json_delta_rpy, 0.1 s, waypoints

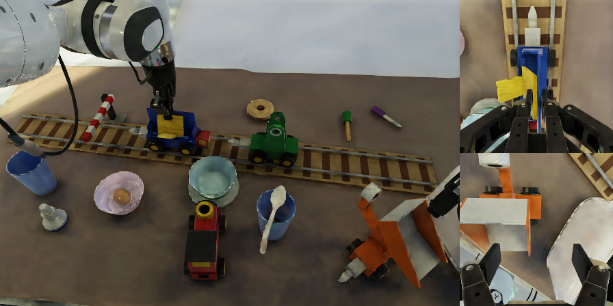R 334 -333 210, 5 1 -100, 65 -76 3, 76. L 601 233 124, -3 0 -100, 100 -8 -3, 16. Camera 9 2 705, 63 8 -77, 9 -100 -3

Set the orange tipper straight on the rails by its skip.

{"right": {"position": {"x": -12.7, "y": 2.7, "z": -5.6}, "rotation": {"roll": 2.1, "pitch": 0.2, "yaw": -0.9}}, "left": {"position": {"x": -0.4, "y": 0.2, "z": 0.1}, "rotation": {"roll": 0.0, "pitch": 0.0, "yaw": 0.3}, "grip": 0.00}}
